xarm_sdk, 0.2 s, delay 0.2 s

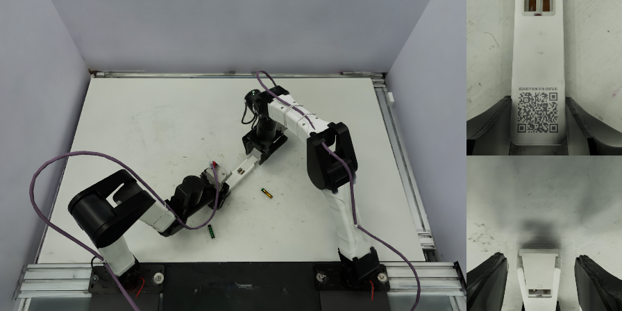R 376 -61 36, -1 0 -100, -70 -71 1, 46. L 269 45 19, 66 -63 -41, -69 -72 -1, 36. Camera -159 13 945, 51 0 -86, -1 -100 -1
right.set_servo_cartesian([376.3, -60.9, 35.8, 179.6, 0.7, -44.4])
right.set_gripper_position(434)
left.set_servo_cartesian([269.5, 45.1, 19.5, -179.1, -65.7, -44.6])
left.set_gripper_position(343)

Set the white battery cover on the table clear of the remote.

right.set_servo_cartesian([376.7, -57.5, 25.1, 179.4, 0.4, -44.1])
right.set_gripper_position(436)
left.set_servo_cartesian([266.7, 43.1, 17.6, -180.4, -65.5, -44.6])
left.set_gripper_position(1)
